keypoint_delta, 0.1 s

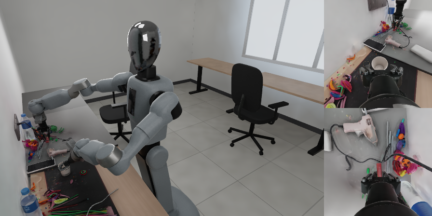R -879 894 1348, -4 99 13, -94 0 -34, 21. L -609 886 1027, -63 71 32, 46 0 89, 90. Camera 927, 0 42 91, 100 0 0

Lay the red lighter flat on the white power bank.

R508489499480501493519501507 L507491497502499504498499496
